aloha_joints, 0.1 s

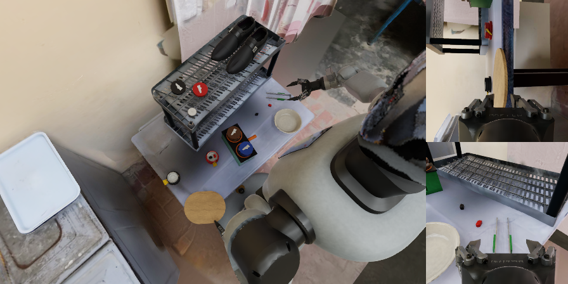R joints -69 42 24 42 23 28 -66, 359 -488 50, 55 60 -58, 74 -68 0, 86. L joints 112 -78 -8 -51 63 9 -78, 66 253 10, 99 0 -17, -17 0 -99, 32. Camera 88 256 1091, 27 -21 -94, -62 -79 0
[1.962, -1.357, -0.146, -0.881, 1.101, 0.160, -1.366, 0.31, -1.210, 0.728, 0.419, 0.731, 0.405, 0.483, -1.146, 0.85]

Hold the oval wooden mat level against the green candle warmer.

[1.949, -1.360, -0.146, -0.873, 1.102, 0.159, -1.366, 0.30, -1.210, 0.728, 0.419, 0.731, 0.405, 0.483, -1.146, 0.84]
